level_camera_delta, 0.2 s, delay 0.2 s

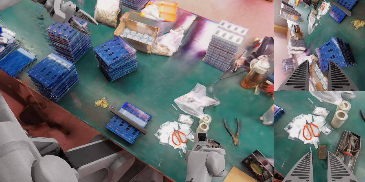R 248 1023 375, 1 92 40, 100 1 -4, 44. L -229 740 923, 74 67 2, -66 73 -19, 58. Camera 1089, 0 81 58, 100 0 0

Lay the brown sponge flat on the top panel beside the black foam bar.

R508503496500501499501 L500500500500500500502
